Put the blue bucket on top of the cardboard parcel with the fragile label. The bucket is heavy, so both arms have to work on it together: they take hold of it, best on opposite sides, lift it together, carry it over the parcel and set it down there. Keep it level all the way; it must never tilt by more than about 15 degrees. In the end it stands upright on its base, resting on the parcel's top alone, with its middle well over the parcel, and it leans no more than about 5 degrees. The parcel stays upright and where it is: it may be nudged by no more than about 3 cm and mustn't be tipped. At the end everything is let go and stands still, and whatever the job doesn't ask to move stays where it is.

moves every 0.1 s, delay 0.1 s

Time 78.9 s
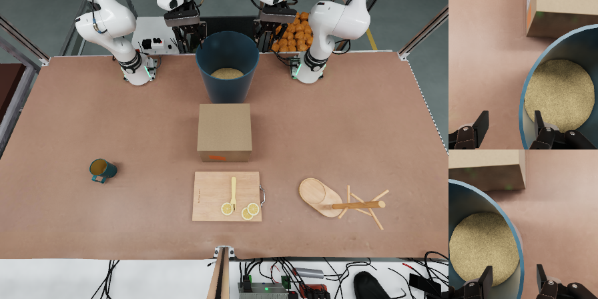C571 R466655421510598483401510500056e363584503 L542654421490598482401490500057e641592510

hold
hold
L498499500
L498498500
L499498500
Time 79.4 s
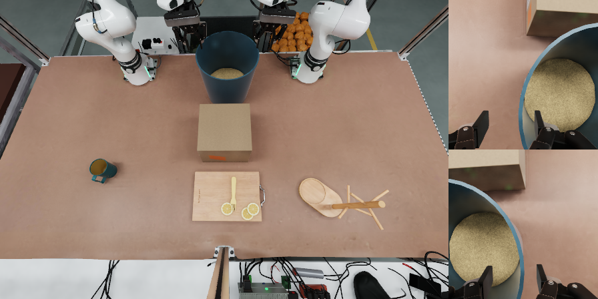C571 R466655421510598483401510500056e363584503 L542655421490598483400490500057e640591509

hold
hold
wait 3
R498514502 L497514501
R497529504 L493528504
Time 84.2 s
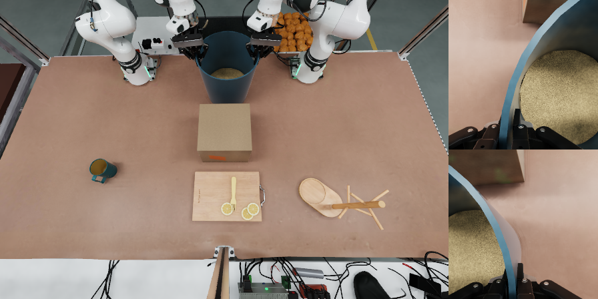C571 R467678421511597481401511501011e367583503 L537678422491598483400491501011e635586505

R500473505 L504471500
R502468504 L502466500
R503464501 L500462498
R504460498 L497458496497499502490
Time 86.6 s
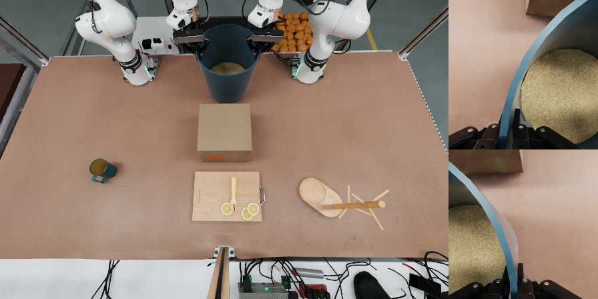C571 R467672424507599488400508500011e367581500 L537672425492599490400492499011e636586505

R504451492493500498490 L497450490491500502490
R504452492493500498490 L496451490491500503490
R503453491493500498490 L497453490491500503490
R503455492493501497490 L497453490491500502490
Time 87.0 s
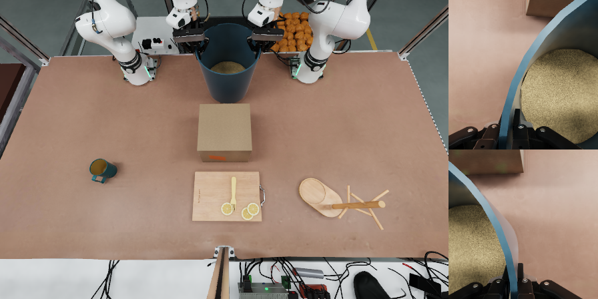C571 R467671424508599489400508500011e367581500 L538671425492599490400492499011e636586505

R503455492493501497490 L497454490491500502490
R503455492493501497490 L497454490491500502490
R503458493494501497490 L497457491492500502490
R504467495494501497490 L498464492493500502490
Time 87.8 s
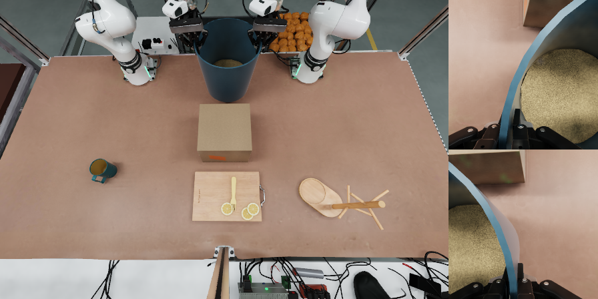C571 R467662423508598484400508500011e365583502 L537663423491598485400491500011e637589507

R503493497 L497489496497500502490
R503495498 L497492497
R502498498 L496495497
R502499499 L496497498
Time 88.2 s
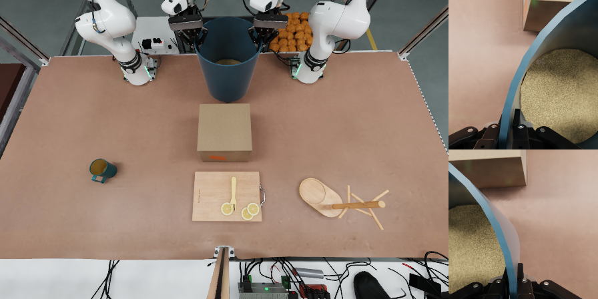C571 R468660422509598482400509500011e364584503 L538660423491598483400491500011e638590508

R502501500 L496498499
R502501500 L496499499
R502502501 L496499499
R502502501 L496500499
R502497501 L496495499
R501493501 L497491499
R500486501 L498485500
R499480501 L500479500
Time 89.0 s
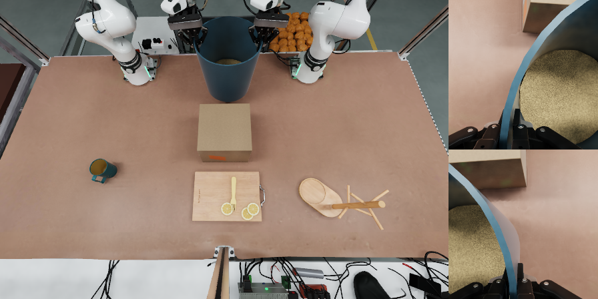C571 R468659422510598482400510501011e364583503 L537659422490598482400490500011e638590509

R499473501 L502472501
R498469502 L504468502
R498466502 L505466502
R497466502 L505465502
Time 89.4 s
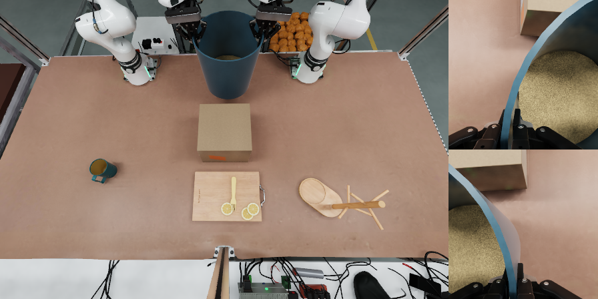C571 R468652422510598483401511501011e363583503 L537652422489598482401488500011e639590509

R496467501 L505465502
R495468500 L505466502
R496469499 L505466501
R498469499 L503466501
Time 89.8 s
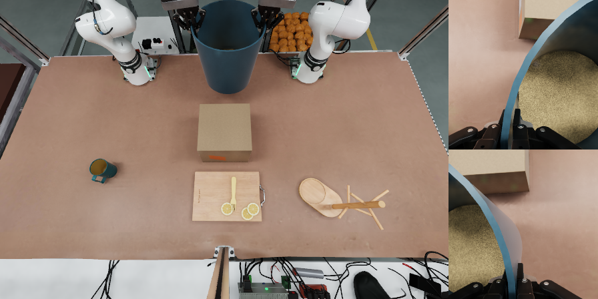C571 R468641423511598482401512501011e363583503 L538642422488598482401488500011e639590509

R499469494 L501466496
R500469489 L499466492
R501471480 L497468484502500497490
R502472472501499503490 L495470477502500497490
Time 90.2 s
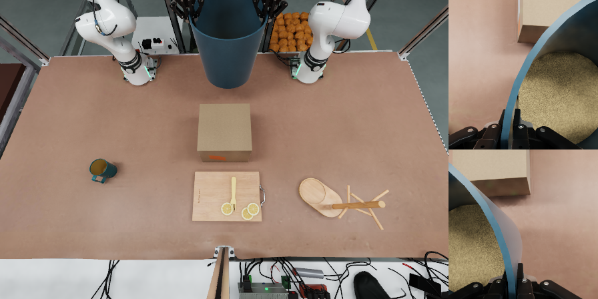C571 R468631423512597481401512501011e363583502 L538631422488597480401487500011e638590508

R504476462502499503490 L493475467503500497490
R505480454503498503490 L491479460504501497490
R506486447504497503490 L489485452505502497490
R506491443504496502490 L487489448505503497490
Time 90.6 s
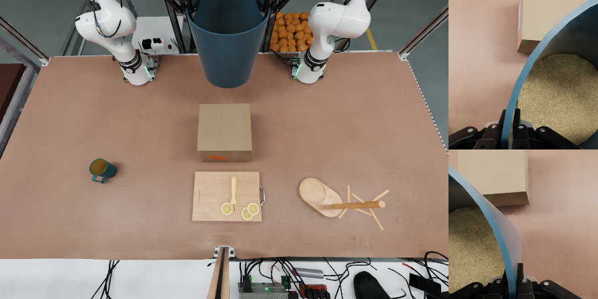C571 R467622416511597479401512503011e366580499 L537622415488597478401487498011e633586505

R506496453504496502490 L487495457504503497490
R505500453503495502490 L487499456504504498490
R505503452503495502490 L488503456503504498490
R505505456502495502490 L489504459503504498490
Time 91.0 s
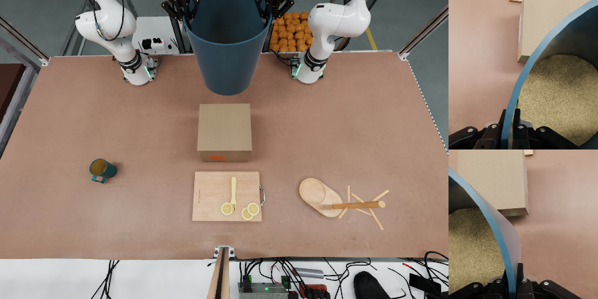C571 R467619402510597480401511504011e370576491 L537619401489597480401488496011e627580497

R505506452502495502490 L489505456503504498490
R505506449502495502490 L489505453503505498490
R504506453502495502490 L488505457503505498490
R506506451502495502490 L486505455503505498490
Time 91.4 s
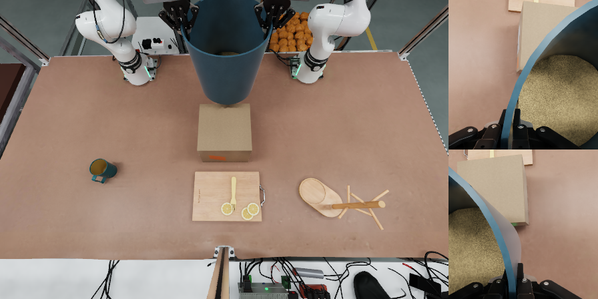C571 R466619390510597480401511504011e373573483 L536619389489597480401488496011e623575489

R507507449503495502490 L484505454503504498490
R509507454503495502490 L482506459503504498490
R511507452502495502490 L481506457503504498490
R512508451502495502490 L479507456503505498490
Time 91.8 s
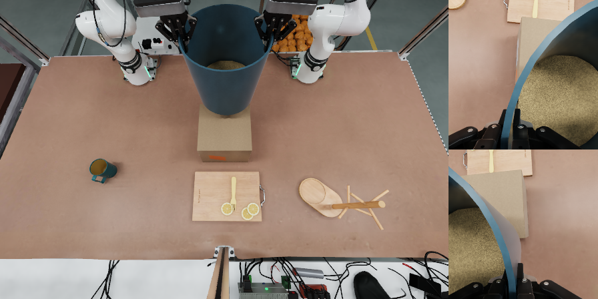C571 R465618376510598480401511504011e375570474 L535619375489597480401488496011e620571479

R512508457502495501490 L478507461503505498490
R514509455502494501490 L477507461503506498490
R515508455503494501490 L475507460503506499490
R515508459502494501490 L475507465503506499490
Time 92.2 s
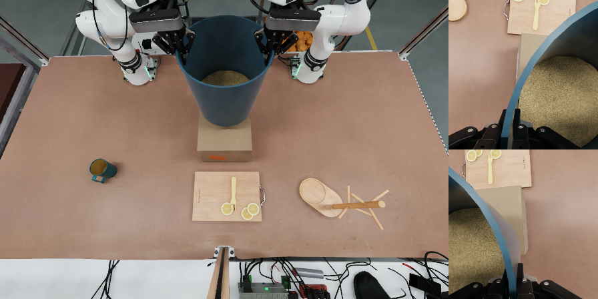C571 R464618363509598480401510505011e377568462 L535619361490597480401489495011e617569467

R515508457503494500490 L475507464503506499490
R517508456503494500490 L473507463503506499490
R517508468503494500490 L472506475503506499490
R517511472503495500490 L471510479503505500490
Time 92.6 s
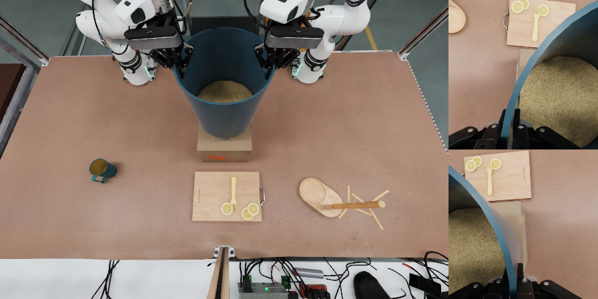C571 R464619349509598480401510504011e378568450 L534619347491597480401490495011e615568454

R517515477503495500490 L470513482503505500490
R517520484503495500490 L471519490503505500490
R518524489503495500490 L472522494503506500490
R519527497503495500490 L473525502503505500490
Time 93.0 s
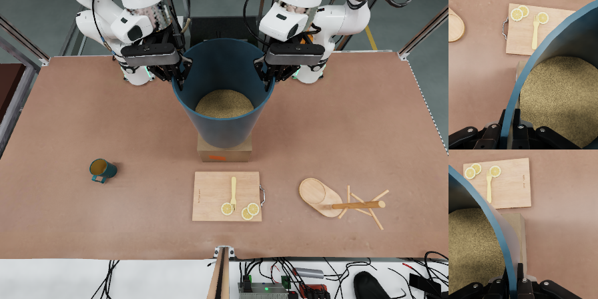C571 R463620339508598480401509504011e378569441 L534621338491598480401490495011e615568444

R519527503502495499490 L474525509503505500490
R519524508502495499490 L473522514502505500490
R519523511502495499490 L473521517502505500490
R518521513501495500490 L473520518502505500490
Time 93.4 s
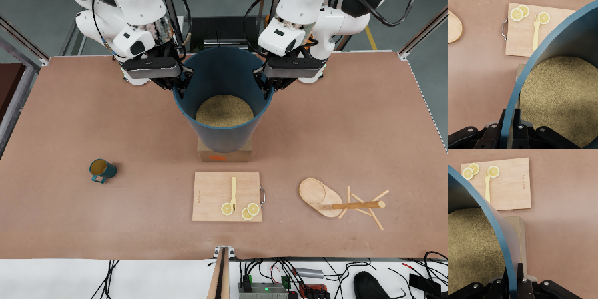C571 R463625336509598481401510504011e378570437 L533625335491598481401490495011e615568441

R518521513501495500490 L474520519502505500490
R517520513501495500490 L474518519502505500490
R516520513501495500490 L475519519502505500490
R516521514501495500490 L476519520501505500490
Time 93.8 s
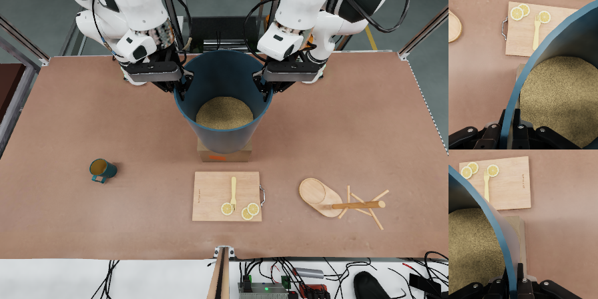C571 R463628336509598481401510504011e377570437 L533628334491598481401490495011e615568441

R515519514501495500490 L476517520501505500490
R515516514501495500490 L476515520501505500490
R515513514501495500490 L477512520501505500490
R514511515501495500490 L477509520501505500490
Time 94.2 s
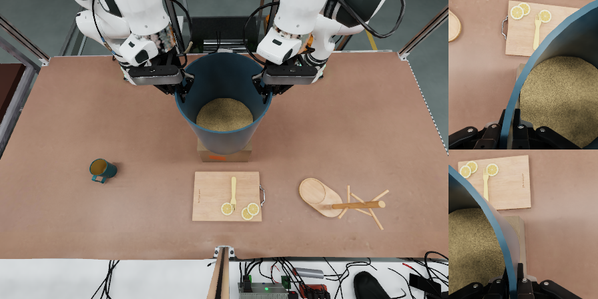C571 R463630336509598481401510504011e377570437 L534630334491598481401490495011e615568441

R514510515501495500490 L477509520501505500490
R514510515501495500490 L477509520501505500490
R514510515501495500490 L477509520502505500490
R514510515501495500490 L477509520502505500490
R514510515501495500490 L477509520502505500490
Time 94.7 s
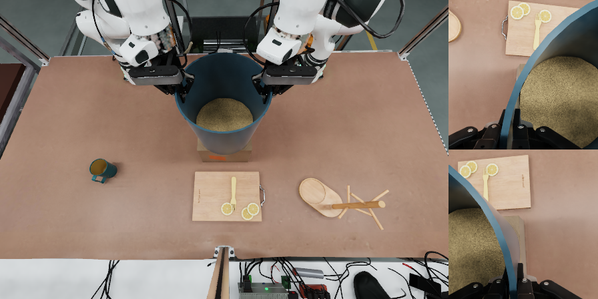C571 R463630336509598481401509504011e377569437 L533630334491598481401490495011e615568441

R514510515501495500490 L477509520502505500490
R514510514501495500490 L477509520502505500490
R514510514501495500490 L477509520502505500490
R514510514501495500490 L477509520502505501490
R514507514501495500540 L477507520502505501540
R514505514501495500540 L477505520502505501540
R514505514501495500540 L477505520502505501540
R510513517503495501535 L483519524505505498533
